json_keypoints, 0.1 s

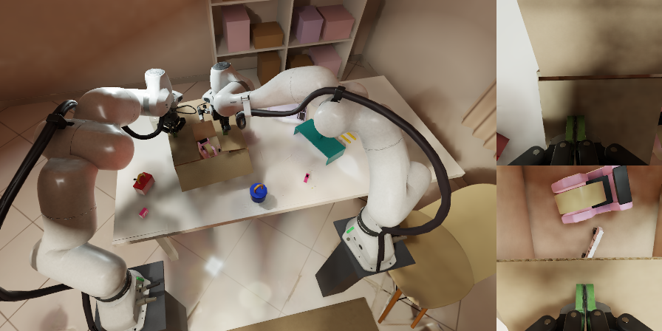R 558 -6 158, -4 4 -100, 100 9 -4, 0. L 613 225 141, 0 1 -100, 9 -100 -1, 0. Camera -306 84 1084, 57 -13 -81, -23 -97 0
{"right": {"points": [563.3, -10.6, 278.0, 548.5, -6.9, 158.5, 568.4, -5.2, 157.8]}, "left": {"points": [612.8, 224.5, 261.4, 614.3, 215.2, 141.3, 612.5, 235.1, 141.4]}}

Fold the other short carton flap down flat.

{"right": {"points": [569.6, 0.5, 264.1, 558.3, 5.7, 144.3, 578.5, 7.4, 144.2]}, "left": {"points": [611.4, 223.8, 258.4, 612.1, 214.7, 138.3, 610.4, 234.6, 138.5]}}
